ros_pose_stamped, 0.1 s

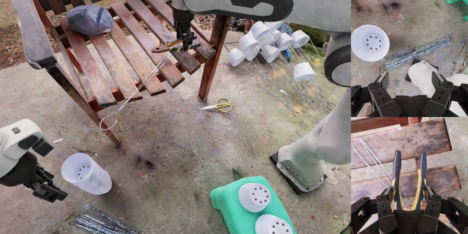R 552 -146 445, 0 1 -100, -99 10 1, 53. L 231 395 442, -24 -10 -97, -88 -41 26, 73. Camera 18 156 969, 42 -22 -88, -45 -89 0
right_pose: {position: {x: 0.5521, y: -0.1463, z: 0.4446}, orientation: {x: -0.670, y: 0.742, z: 0.004, w: 0.001}}
right_gripper: {position: 0.0526}
left_pose: {position: {x: 0.2309, y: 0.3952, z: 0.4423}, orientation: {x: 0.836, y: -0.533, z: -0.072, w: 0.108}}
left_gripper: {position: 0.0729}

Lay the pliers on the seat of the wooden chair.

right_pose: {position: {x: 0.5725, y: -0.1474, z: 0.4478}, orientation: {x: -0.671, y: 0.742, z: 0.000, w: -0.001}}
right_gripper: {position: 0.0351}
left_pose: {position: {x: 0.2309, y: 0.3952, z: 0.4423}, orientation: {x: 0.836, y: -0.533, z: -0.073, w: 0.108}}
left_gripper: {position: 0.0731}
